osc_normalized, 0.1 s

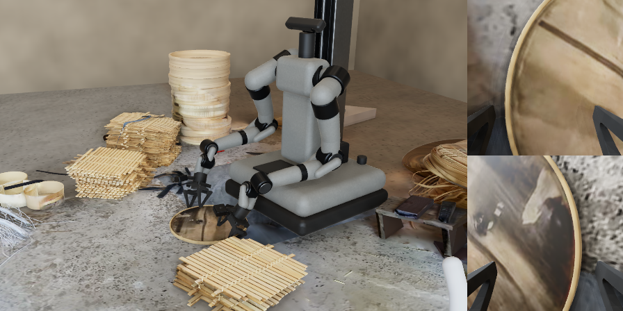R 389 -241 31, 47 38 -80, 6 -92 -40, 89. L 416 13 27, 42 -36 -83, -19 -93 31, 89. Base. Camera 1312 1315 908, -55 -76 -34, -81 58 0

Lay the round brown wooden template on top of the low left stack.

[0.001, 0.007, 0.004, 0.000, 0.000, 0.000, -0.98, 0.006, 0.000, 0.011, -0.001, -0.005, 0.000, -0.98, 0.000, 0.000, 0.000]
